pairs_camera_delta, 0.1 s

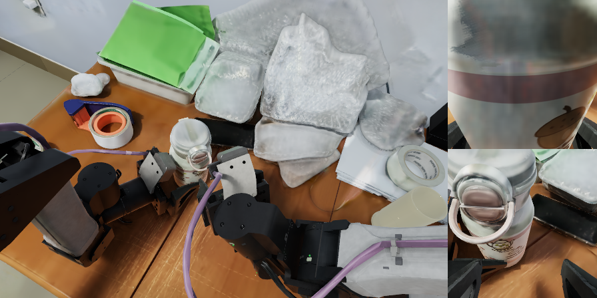R -7 53 499, -40 -48 78, 91 -33 25, 62. L -81 48 591, 81 -35 48, 55 73 -41, 75. Camera 564, 10 -54 -84

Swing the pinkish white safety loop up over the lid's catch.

R: position x=+0 y=-11 z=-6 rotation rx=+1.5 ry=-2.1 rz=+3.1 grip=+1 | L: position x=+0 y=+0 z=+0 grip=-41
